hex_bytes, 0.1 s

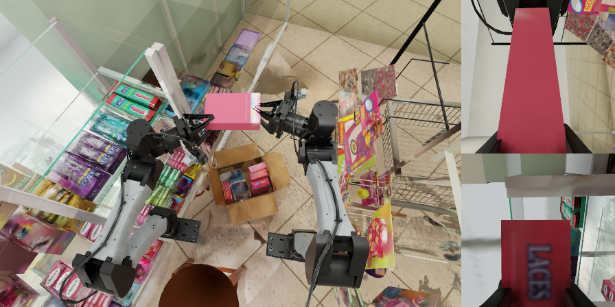R 32 569 390, -89 1 46, 0 100 -2, 31. L -99 569 357, 90 1 43, 0 100 -1, 36. Camera 1496, -7 91 41, 100 7 0

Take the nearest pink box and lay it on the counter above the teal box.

7F77FE7E27FF7F97F47DD7F28027EA7FB8047FAB4B
